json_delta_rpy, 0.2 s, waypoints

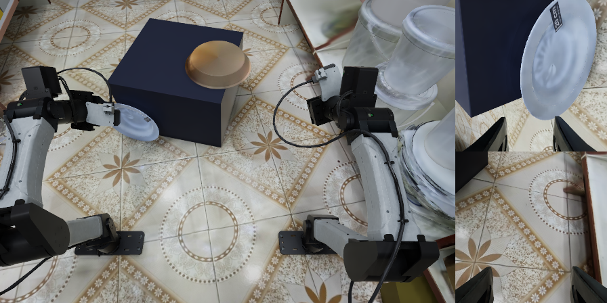R 314 -304 297, 79 5 -62, 25 -94 24, 56. L 326 314 250, 68 -25 -69, -70 8 -71, 35. Camera -179 -40 829, 53 -1 -85, -1 -100 1

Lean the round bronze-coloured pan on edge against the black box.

{"right": {"position": {"x": 16.6, "y": 24.1, "z": -10.9}, "rotation": {"roll": -9.9, "pitch": -11.1, "yaw": 10.2}, "grip": 0.56}, "left": {"position": {"x": -28.6, "y": 16.2, "z": 9.2}, "rotation": {"roll": -11.2, "pitch": 2.3, "yaw": 11.4}, "grip": 0.36}}
